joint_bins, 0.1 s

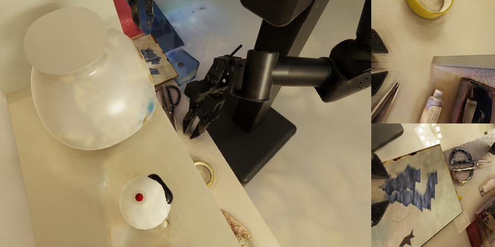R joints 79 -47 -43 -124 -25 1 41, 202 -354 95, 41 53 -74, 79 -62 0, 27. L joints 8 15 -30 -123 56 48 68, 354 70 18, 57 4 -82, 8 -100 1, 23. Camera 573 316 719, -29 -36 -89, -74 67 -3

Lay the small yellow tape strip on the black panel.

128 128 128 128 128 128 128 64 128 128 128 128 128 128 128 47
